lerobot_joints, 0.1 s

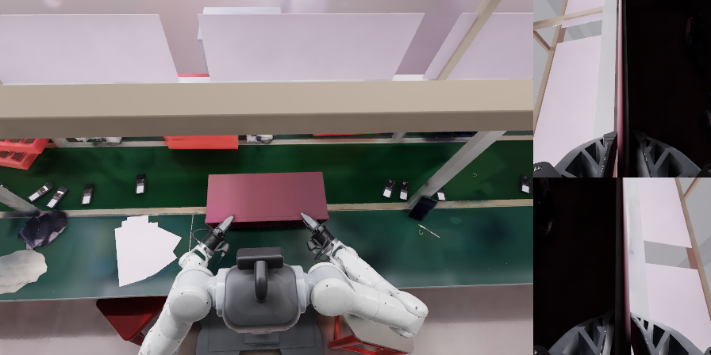R joints -133 -25 85 -113 -58 -3 -48, 340 -195 209, 74 65 17, -22 1 97, 10. L joints 127 -60 -90 -117 83 -22 30, 340 119 207, 74 -65 16, 23 1 -97, 10. Camera -135 2 1347, 51 -3 -86, -3 -100 1
{"right_j1.pos": -133.3, "right_j2.pos": -25.0, "right_j3.pos": 84.8, "right_j4.pos": -113.1, "right_j5.pos": -58.3, "right_j6.pos": -3.3, "right_j7.pos": -47.6, "right_grip.pos": 13, "left_j1.pos": 126.9, "left_j2.pos": -59.7, "left_j3.pos": -89.8, "left_j4.pos": -116.9, "left_j5.pos": 82.9, "left_j6.pos": -22.4, "left_j7.pos": 29.6, "left_grip.pos": 12}

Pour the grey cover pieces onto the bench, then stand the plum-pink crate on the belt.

{"right_j1.pos": -131.2, "right_j2.pos": -28.3, "right_j3.pos": 82.0, "right_j4.pos": -109.9, "right_j5.pos": -63.3, "right_j6.pos": -1.5, "right_j7.pos": -53.4, "right_grip.pos": 0, "left_j1.pos": 126.8, "left_j2.pos": -60.6, "left_j3.pos": -88.1, "left_j4.pos": -113.9, "left_j5.pos": 88.2, "left_j6.pos": -19.7, "left_j7.pos": 38.2, "left_grip.pos": 0}
